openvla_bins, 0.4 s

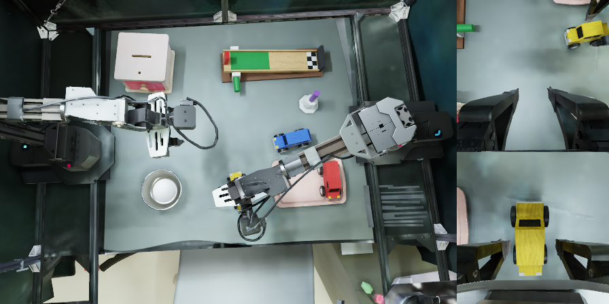R 31 116 965, -2 19 98, -97 23 -6, 58. L -127 -50 858, 43 14 89, 6 98 -18, 37. Camera 1029, 0 -18 -98

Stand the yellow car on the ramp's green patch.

128 128 128 128 128 128 255 128 128 128 128 128 128 163
